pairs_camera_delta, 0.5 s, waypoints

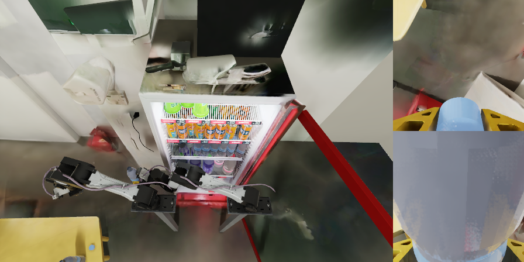R -357 277 1112, -96 -4 28, 19 -82 54, 54. L -710 343 1111, -28 46 84, -51 -81 27, 29. Camera 1419, 0 -55 -84

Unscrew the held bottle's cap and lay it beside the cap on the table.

R: position x=+0 y=+0 z=+0 grip=-41 | L: position x=-21 y=+203 z=+65 rotation rx=-9.3 ry=+1.9 rz=+12.8 grip=-29
